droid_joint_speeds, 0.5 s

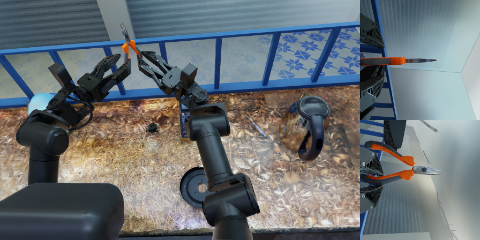R joints -46 -6 21 -60 -29 -12 40, 689 25 329, 53 77 35, 81 -59 8, 17. L joints -28 11 -5 -112 26 39 -18, 647 67 353, 80 -59 13, -60 -80 9, 50. Camera 3 -193 852, 61 10 -78, 6 -99 -8

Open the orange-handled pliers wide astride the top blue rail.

[0.00, 0.00, 0.00, 0.00, 0.00, 0.00, 0.00, 1.00, -0.07, 0.13, -0.13, 0.10, 0.19, -0.12, 0.15, 0.74]
